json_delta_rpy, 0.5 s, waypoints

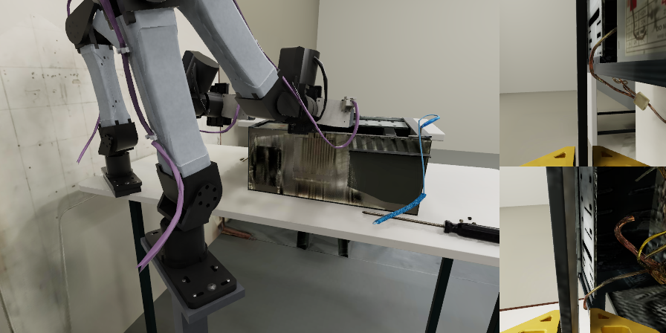R 381 -115 206, 84 52 -17, -14 -9 -99, 9. L 281 41 210, 96 23 -16, -14 -8 -99, 4. Camera -134 -599 289, 54 78 -30, 82 -57 0

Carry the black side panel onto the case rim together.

{"right": {"position": {"x": -33.7, "y": -27.5, "z": 36.4}, "rotation": {"roll": 2.9, "pitch": -3.2, "yaw": -1.0}, "grip": 0.28}, "left": {"position": {"x": -1.4, "y": 2.7, "z": 0.6}, "rotation": {"roll": 0.7, "pitch": -2.7, "yaw": 1.5}, "grip": 0.00}}
